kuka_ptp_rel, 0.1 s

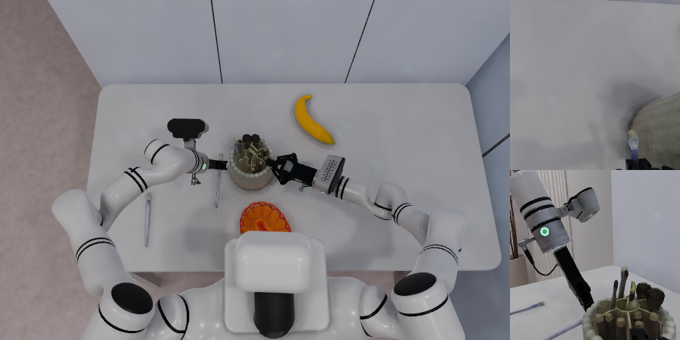R joints 34 98 -153 -46 14 -46 36, 412 -24 126, 46 85 -26, 88 -48 -1, 0. L joints -46 -90 130 72 116 54 -215, 427 117 71, 28 -29 -92, -17 -95 25, 7. Camera -35 30 1269, 35 -1 -94, -3 -100 0

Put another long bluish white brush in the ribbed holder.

L: PTP_REL {A1 5.96, A2 2.73, A3 -0.55, A4 8.20, A5 4.94, A6 -5.81, A7 0.88}
L: GRIP(0.0)
